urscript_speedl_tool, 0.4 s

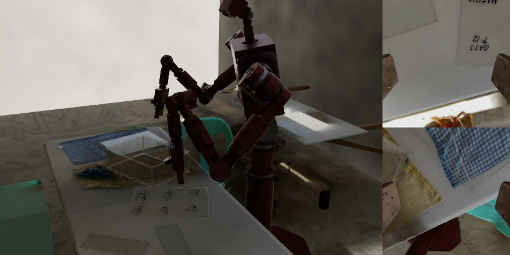R -173 771 2312, -16 98 -13, 18 16 97, 74. L -39 755 1542, 11 99 1, -1 -1 100, 74. Base. Head 22 60. Camera 951, 0 34 94, 100 0 0

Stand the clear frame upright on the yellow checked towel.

speedl(in_tool([0.073, -0.208, 0.112, -0.22, -0.20, 1.05]), a=5) # right
rq_move(0) # right
speedl(in_tool([0.000, 0.000, 0.000, 0.00, 0.00, 0.00]), a=5) # left
rq_move(0) # left
set_base([0.000, 0.000, 0.000])
set_head([0.00, 0.00])
